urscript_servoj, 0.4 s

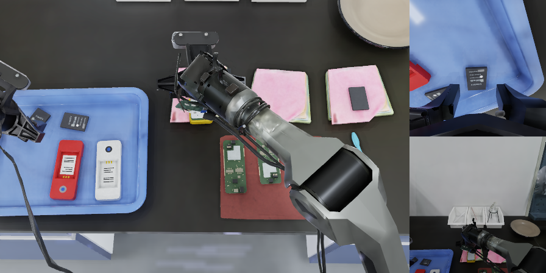R joints 41 130 -107 -18 52 48, 436 14 65, 43 4 -90, -3 100 3, 62. L joints 19 105 -59 -27 36 70, 373 363 48, 35 -15 -92, 52 85 6, 51. Camera 5 -2 854, 38 1 -93, 0 -100 -1
servoj([0.7236, 2.2668, -1.8685, -0.3105, 0.9138, 0.8452]) # right
rq_move(69) # right
servoj([0.3320, 1.8267, -1.0337, -0.4672, 0.6356, 1.2225]) # left
rq_move(101) # left

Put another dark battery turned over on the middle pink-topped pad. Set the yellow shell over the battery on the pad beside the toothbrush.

servoj([0.7232, 2.3122, -1.8847, -0.3032, 0.9149, 0.8409]) # right
rq_move(68) # right
servoj([0.3407, 1.8828, -1.0523, -0.4684, 0.6338, 1.2253]) # left
rq_move(98) # left
